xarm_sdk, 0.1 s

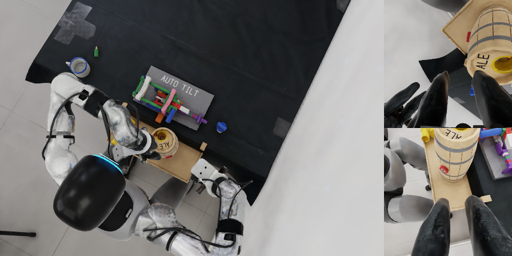R 176 -156 151, 12 68 -72, 99 -17 0, 17. L 158 -25 170, 2 -40 -91, 65 70 -29, 25. Camera 101 -177 1220, 16 9 -98, 49 -87 0
right.set_servo_cartesian([176.0, -156.5, 150.6, -179.9, -43.8, 80.1])
right.set_gripper_position(184)
left.set_servo_cartesian([157.9, -24.7, 169.5, -162.3, 16.3, 142.0])
left.set_gripper_position(275)

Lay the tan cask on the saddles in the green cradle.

right.set_servo_cartesian([175.7, -156.3, 150.5, -179.8, -43.8, 80.0])
right.set_gripper_position(190)
left.set_servo_cartesian([165.6, -31.4, 162.8, -171.7, 21.3, 139.4])
left.set_gripper_position(279)
